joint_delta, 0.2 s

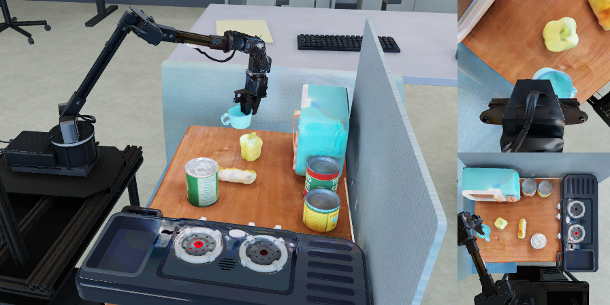R joints 26 39 -26 -2 84 73, 380 182 85, -9 -8 -99, -73 -67 12, 6. Camera 462 -796 598, -11 83 -55, 99 13 -1

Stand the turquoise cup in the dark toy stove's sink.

R500490508500495497494
